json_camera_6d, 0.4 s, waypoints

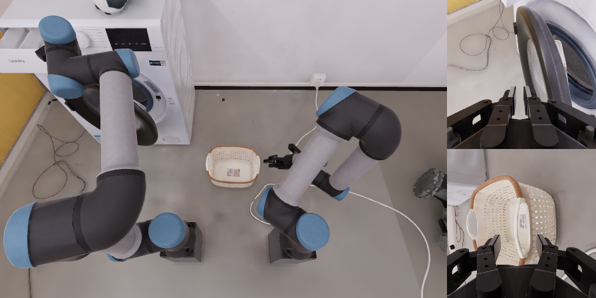R 246 78 1292, -73 11 67, 65 44 62, 47. L -517 -230 859, -34 24 91, 54 -74 40, 12. Camera 1373, -1 -48 -87
{"right": {"position": [0.246, 0.078, 1.292], "rotation": [0.228, -0.890, 0.395, 0.645, 0.442, 0.623], "gripper": 0.047}, "left": {"position": [-0.517, -0.230, 0.859], "rotation": [-0.771, -0.625, -0.123, 0.537, -0.742, 0.401], "gripper": 0.012}}

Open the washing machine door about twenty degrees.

{"right": {"position": [0.246, 0.078, 1.292], "rotation": [0.227, -0.890, 0.396, 0.645, 0.442, 0.624], "gripper": 0.046}, "left": {"position": [-0.509, -0.231, 0.825], "rotation": [-0.772, -0.624, -0.122, 0.537, -0.742, 0.402], "gripper": 0.081}}
